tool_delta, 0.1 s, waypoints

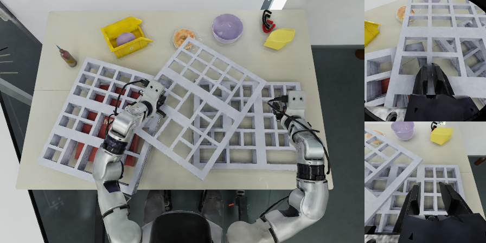R 321 714 254, 0 64 77, 100 -1 1, 34. L -73 752 292, 44 67 60, 82 -2 -57, 8. Camera 880, -1 97 26, 100 1 0

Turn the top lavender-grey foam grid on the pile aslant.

R479462532501501500501 L489448466501506501492
